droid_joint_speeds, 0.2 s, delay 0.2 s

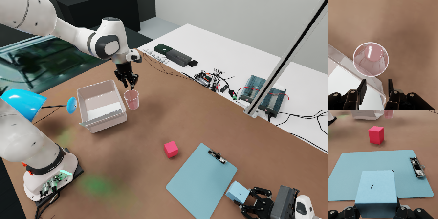R joints -42 61 64 -135 4 175 -92, 453 -143 73, -1 80 -60, 100 1 -1, 57. L joints 9 -2 -2 -136 -5 132 -8, 481 576 196, -2 -5 -100, 31 -95 4, 40. Camera 155 -2 772, 46 43 -77, 69 -72 0

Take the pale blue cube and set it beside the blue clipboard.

[-0.12, 0.05, -0.09, -0.01, -0.09, -0.09, -0.11, 0.82, 0.08, 0.14, 0.04, 0.08, 0.01, 0.02, 0.41, 0.54]
